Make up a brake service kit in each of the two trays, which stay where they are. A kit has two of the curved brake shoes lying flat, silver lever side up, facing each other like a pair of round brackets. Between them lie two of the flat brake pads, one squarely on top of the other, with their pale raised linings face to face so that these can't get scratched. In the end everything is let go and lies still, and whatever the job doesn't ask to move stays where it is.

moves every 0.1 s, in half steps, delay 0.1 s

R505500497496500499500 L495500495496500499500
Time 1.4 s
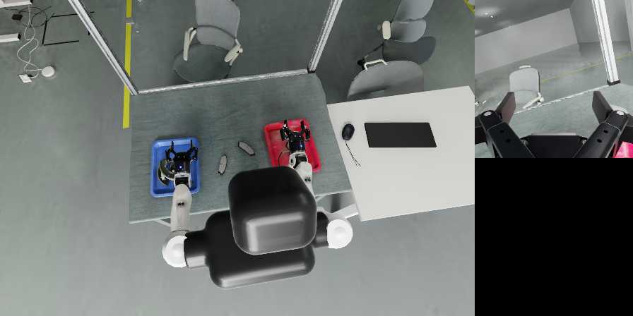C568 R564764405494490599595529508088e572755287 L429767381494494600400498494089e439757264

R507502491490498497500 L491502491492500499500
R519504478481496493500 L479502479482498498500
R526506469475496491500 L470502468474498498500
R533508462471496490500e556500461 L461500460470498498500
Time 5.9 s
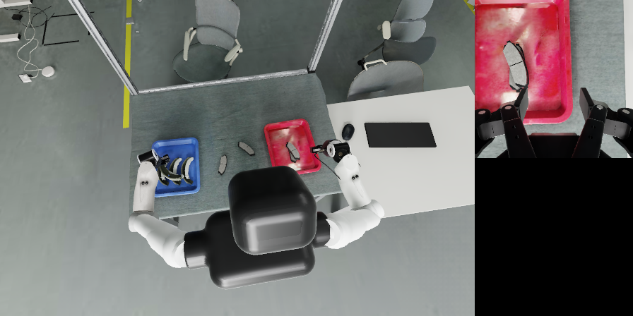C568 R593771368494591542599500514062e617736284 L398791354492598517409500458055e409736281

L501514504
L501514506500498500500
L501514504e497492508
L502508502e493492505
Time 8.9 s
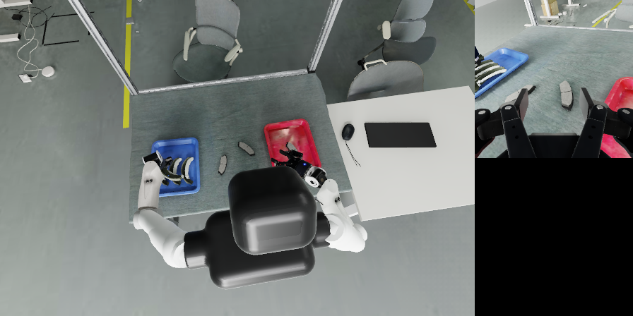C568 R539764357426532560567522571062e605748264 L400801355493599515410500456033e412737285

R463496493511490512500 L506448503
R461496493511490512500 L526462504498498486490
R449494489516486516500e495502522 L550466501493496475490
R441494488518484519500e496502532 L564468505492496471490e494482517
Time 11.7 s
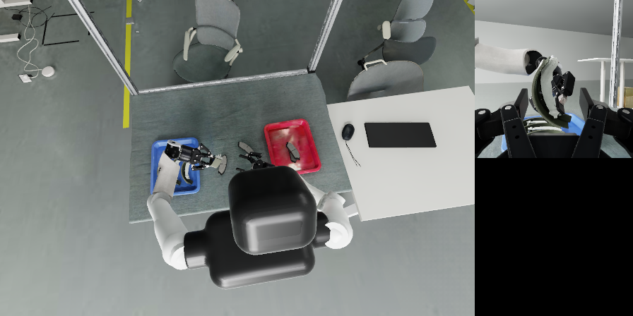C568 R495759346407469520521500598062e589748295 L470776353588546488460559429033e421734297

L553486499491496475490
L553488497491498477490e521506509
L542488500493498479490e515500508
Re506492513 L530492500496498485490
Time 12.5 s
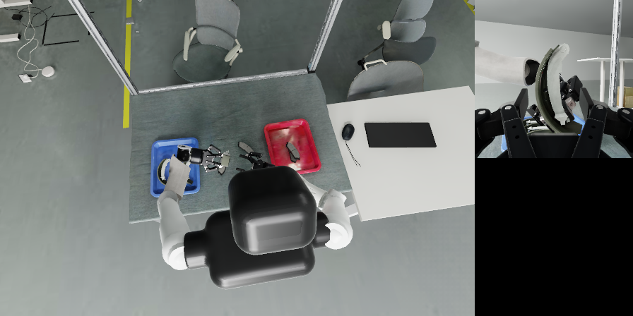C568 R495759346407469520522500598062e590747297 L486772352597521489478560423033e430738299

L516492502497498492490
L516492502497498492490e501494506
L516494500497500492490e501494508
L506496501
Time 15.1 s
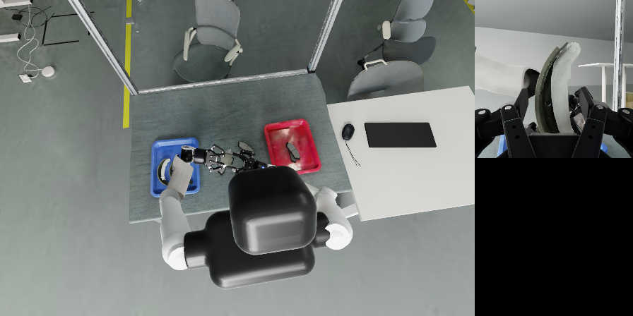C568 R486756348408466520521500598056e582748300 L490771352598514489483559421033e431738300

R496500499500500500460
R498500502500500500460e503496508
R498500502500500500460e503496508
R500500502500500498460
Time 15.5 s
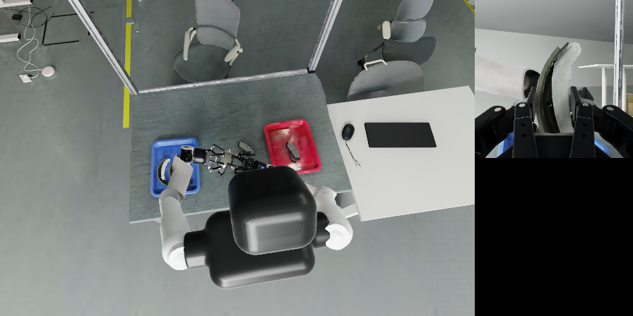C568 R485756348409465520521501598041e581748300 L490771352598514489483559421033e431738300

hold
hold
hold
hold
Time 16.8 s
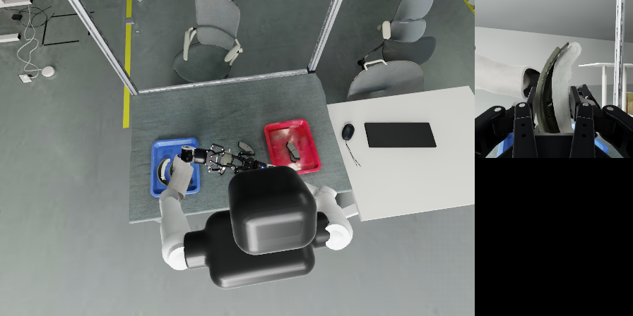C568 R486756348408466520521500598041e582747301 L490771352598514489483559421058e431738300

R541520498493504495490 L449498505503500505500
R552526501487508490490 L432498507505502509500
R555530512482514483490 L431506505510504517500
R550530517477518479490 L437510503515506524500
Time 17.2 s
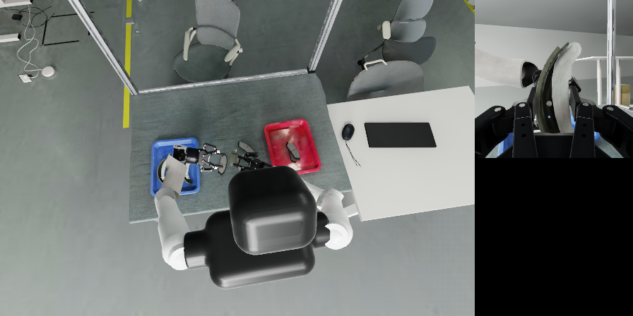C568 R492759348408469524524504597041e588747298 L481770353598515489482560422058e428735301

R546528518475518478490 L444514498516508528500
R546528518475518476490 L448516497518508531500e452470495
R544526520477518477490 L450518497520508533500e451470491
R544526520477518479490 L446518497520508533500
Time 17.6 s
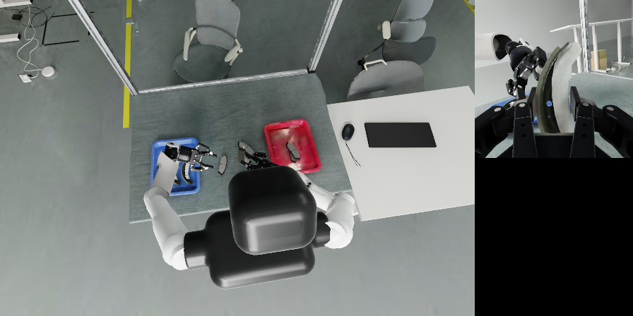C568 R501765353409490540539515591041e598745293 L470774352593535487466564431058e420731300

R544526520475518478490 L448518497520508531500
R544526520475518478490 L448520497520508533500
R544524520477518479490 L448518497520508533495
R542524520477518479490 L448518495518508531495
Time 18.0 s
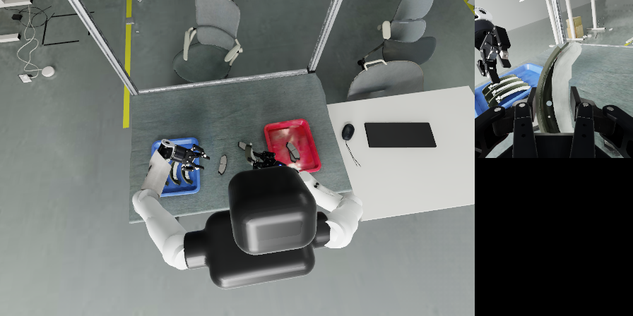C568 R510770358416513552554524581041e604743290 L460778352581557489448563442058e412726298

R542524520475518478490 L448518495518508531494
R542522520475518478490 L450518497520508531500
R541520522477518479490 L450516497520508531500
R539518524479518479490 L448518495518508533500
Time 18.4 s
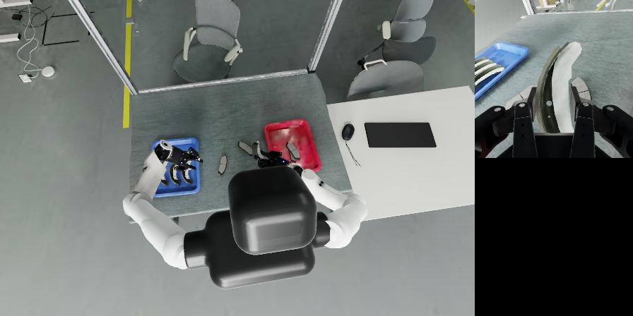C568 R521777363430540559571528565041e607741290 L449782351564577495429555456052e405722294

R539520524477518479490 L448518495518508533500
R539518524477518479490 L450518495518508531500
R541516524477518479490 L450518493518508531500
R539516526477518479490 L448520493518508531500
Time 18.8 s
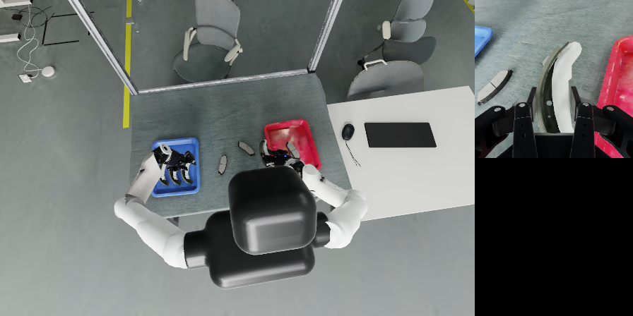C568 R530782367447561558583526549041e607739294 L438786351544590503416543467052e401719290

R539518527479518477490 L448520493518508531500
R535518525479516479490e478496531 L450518493518508531500
R535520523477516479490e475496533 L450518493518508531500
R537518525477518479490 L450518493518508531500
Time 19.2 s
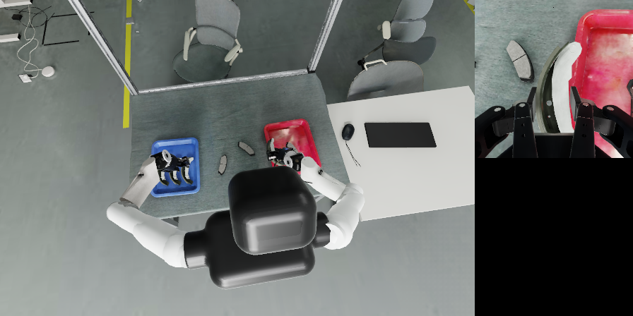C568 R539787372466579551593518533041e605737300 L428790350524596514406526477052e397718286

R535516527479518479490 L453520491516508530500
R529514524480516481490 L459518492515508526500
R518508519488510486490 L473512494510504517500
R514506514489506488490 L481516493506502513500
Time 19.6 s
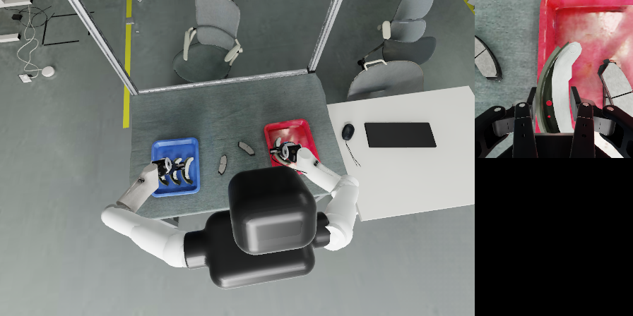C568 R547791376484590541598509519041e600735307 L418793350505597525402510484052e394717282

R515510510489508490490 L486518496507504511500
R513506512491508491490 L488518496505504509500
R509506507493504493490 L490516497505502507500
R505504507495502495490 L492512497503500505500
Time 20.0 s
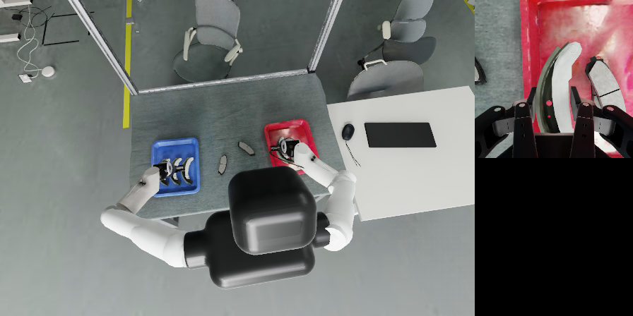C568 R550793378492593536599504513041e597734311 L416796350500596529401504487052e394717281

R505506505495502495490 L497514495
R503504505495502495490 L496516499501502504500
R506504503495504495490 L498518500
R502502502e488508500 L500512498
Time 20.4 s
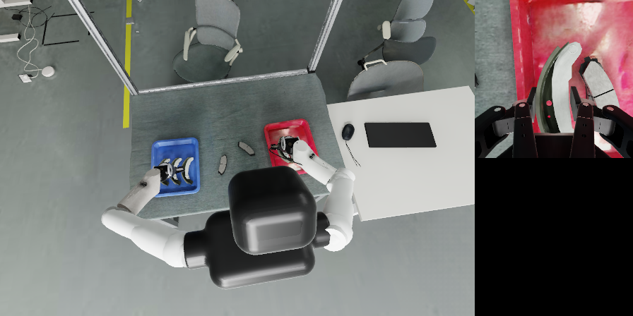C568 R552794379496595532600501510041e596733313 L414799349497595530401501487052e395718280

Re490510497 L500506498
R496504497
R498504498
hold
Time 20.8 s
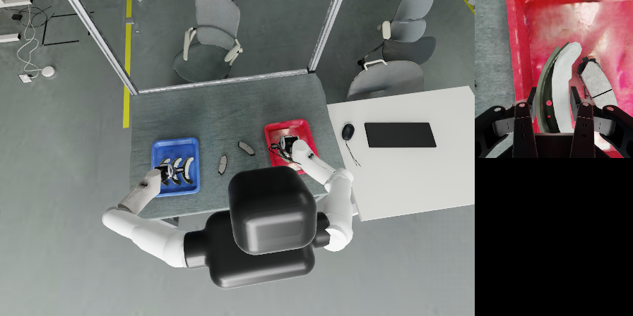C568 R552794380497595531600500509041e594733313 L414800349497595530401501487052e395719280

hold
hold
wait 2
R502510498 L486514498
R504520499 L470526496
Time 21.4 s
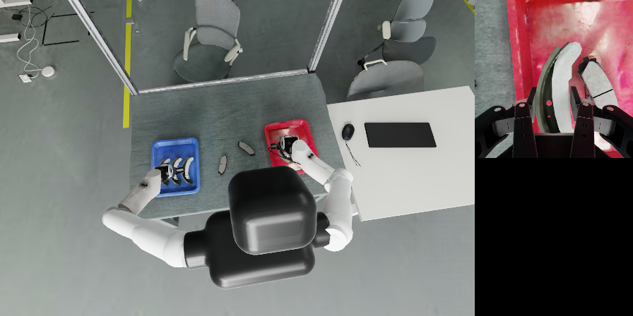C568 R552795380497595531600500509041e594734313 L414801349497595531401501488052e395719280

R504538499 L478528495
R504550499500502500490 L494524497
R501552496 L504516501
R499548496 L502510500
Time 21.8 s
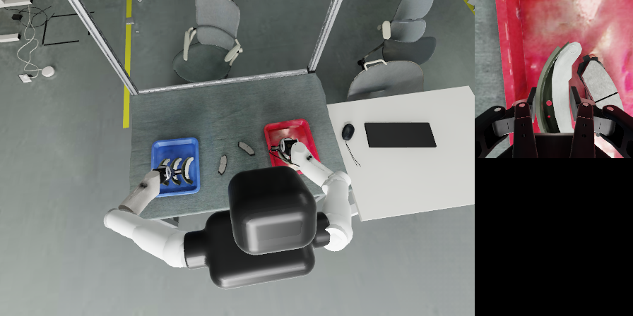C568 R553802380498595532600499509041e592736312 L410805349497595531401500488052e396721280

R496532497 L500508500
R498518498 L500508500
R498506500500500500514 L500512500
R500502500500500500513 L502514500
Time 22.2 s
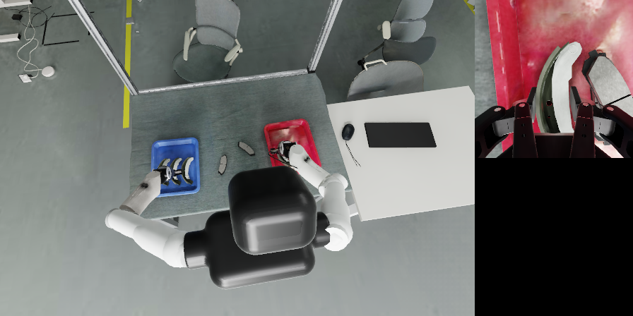C568 R553808379498595531600499509041e589738311 L410807349497595531401500488052e397722281

R498500500500500500512 L502514498
L502514498
R500494500 L500508500500500500460
R500488500 L500502500500500500460
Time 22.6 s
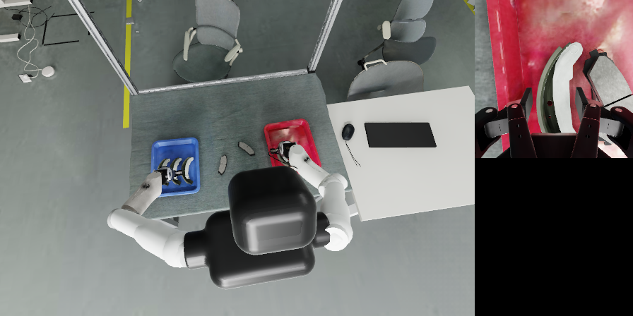C568 R553808379498595531600499509053e589738311 L410810349497595531401500487052e398723281

R502470500 L500500500500500500461
R504458501 L500500500500500500462
R502448502502498500500 L500500500500500500462
R498446500502494500500
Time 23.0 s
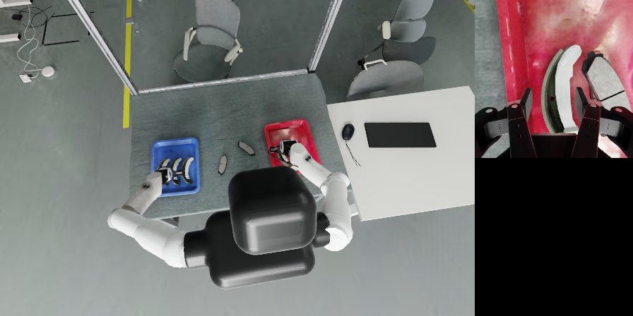C568 R552802379497595531600500509053e592736311 L411810349497595531401501488039e398723281

R490452497506488499500
R486460496508486499500
R479470491510482499500 L500486500
R475476489512478500500e512506487 L500472500
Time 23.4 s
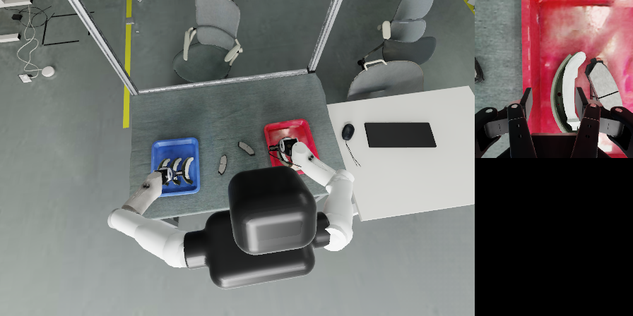C568 R549792378494594535598500518053e596734312 L411810348497595530401501488040e398723281

R474482486510476499500e510508485 L501446504
R476488485508480499500 L505428507502504500490
R485492490506486499500 L503440510
R483490490508484501505 L516454512504512503490
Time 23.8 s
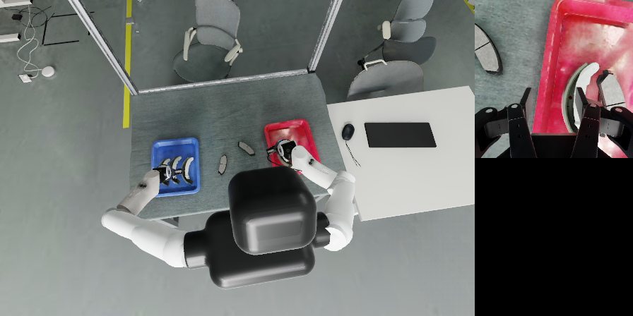C568 R544788376489591540595498531053e597735310 L412802348497596529401500489039e395719280

R475486489510480499505 L538456515505522505490
R472484484510476499505 L556464520505532507490
R472482484512476500500 L562474521505536507490
R476482487512478500500 L570480522505538505490
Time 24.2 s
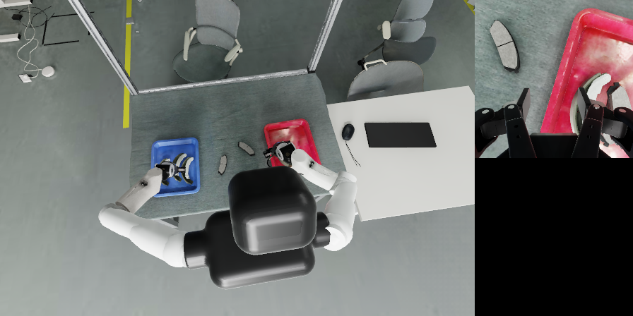C568 R538785374482587545589495546058e599734309 L419794350498595532400496506039e394716282

R472484486510476499500 L570480522505538505490
R472482486512476500500 L569480524505538507490
R471480488512476500500 L571478524507540507490e519508527
R472482486510476499500 L574478522507540505490e521508527
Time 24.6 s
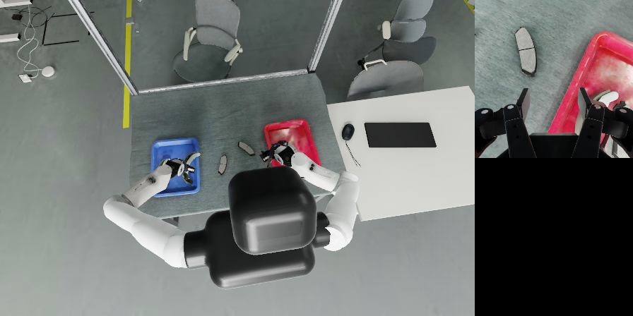C568 R531781371473583549580490560059e601733309 L432791354503594535406490533040e397715287

R471480488512476500500 L572482520505536505490
R471482488512478500500 L570480520505538507490
R471482488512478500500 L572478522505540505490
R472480486512476500500 L572478522505538505490
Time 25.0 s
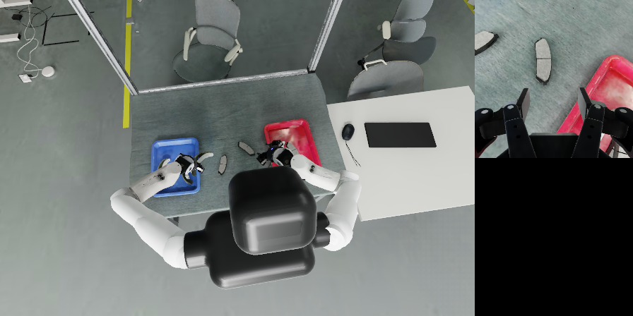C568 R525777368465579550568485571059e602732310 L446788357508593536420485557040e401716294

R472480486512476500500 L570480522505536507490
R471482488512476500500 L570480522505538507490
R471482488512476500500 L570478522505538507490
R473480488512478500500 L567478523507538507490
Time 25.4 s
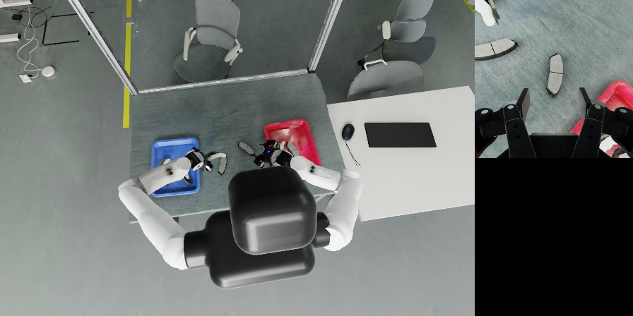C568 R518773366456574550555478581059e602731311 L459785360514592536439480576040e407715301

R471480488510478499500 L569480524507538507490
R475484489508480499500 L570480522505538507490
R481486491508484501500 L572478520505538505490e542498534
R491494495506492501500 L542484516506522503490e526502518
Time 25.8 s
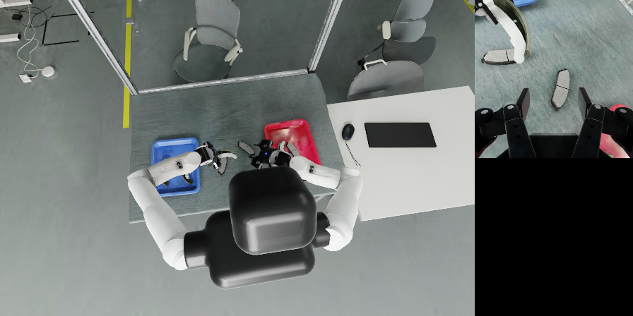C568 R513769363448571548542472586059e602729312 L472782364518592534464474589040e414713308

R496498497502496498500 L537488511504518503490
R496498497500496498500 L539488513503522505490
R496498497 L546484514504524503490
L527488510502512502490
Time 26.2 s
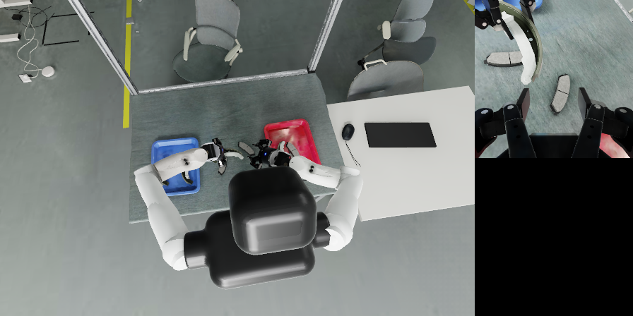C568 R512768363447570548539470587059e602729313 L480780366521592533479472594040e419713312

L521490509502510502490
L521492507502512502490
L523490507504512501490
L519492507504510501490
